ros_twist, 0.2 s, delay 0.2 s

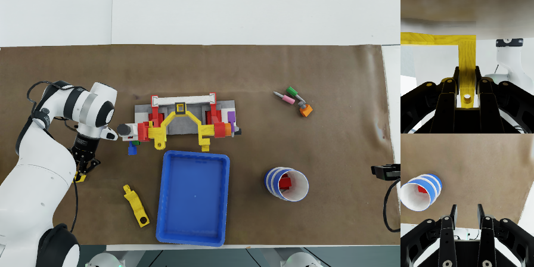R 430 -455 307, -1 0 -100, 9 -100 0, 36. L 401 455 67, -89 39 -24, -41 -91 1, 23. Camera 459 2 858, 12 0 -99, -1 -100 0

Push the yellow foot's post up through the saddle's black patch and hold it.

right_twist: {linear: {x: 0.000, y: 0.000, z: 0.000}, angular: {x: 0.00, y: 0.00, z: 0.00}}
right_gripper: {position: 0.036}
left_twist: {linear: {x: 0.001, y: -0.003, z: -0.016}, angular: {x: 0.00, y: 0.00, z: 0.00}}
left_gripper: {position: 0.000}
